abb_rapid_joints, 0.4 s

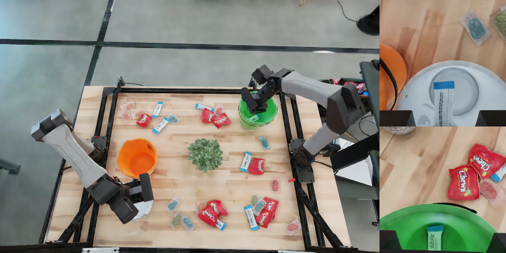R joints -55 93 63 -51 -29 -75, 213 -243 86, -19 46 -87, 91 41 2, 37. L joints -44 91 67 -63 -16 -61, -183 271 112, 15 -24 -96, -96 -28 -8, 20. Camera -305 24 1045, 41 1 -91, 2 -100 -1
T_ROB_R: MoveAbsJ [-54.6,93.4,63.2,-51.3,-28.8,-75.1], vmax, fine, tool0;
T_ROB_R: g_MoveTo 36.6;
T_ROB_L: MoveAbsJ [-44.0,90.5,67.0,-63.0,-16.0,-60.9], vmax, fine, tool0;
T_ROB_L: g_MoveTo 20.4;

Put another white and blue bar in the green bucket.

T_ROB_R: MoveAbsJ [-50.1,86.6,73.9,-62.9,-26.4,-78.2], vmax, fine, tool0;
T_ROB_R: g_MoveTo 36.1;
T_ROB_L: MoveAbsJ [-42.9,93.5,60.2,-54.3,-12.9,-61.8], vmax, fine, tool0;
T_ROB_L: g_MoveTo 15.6;
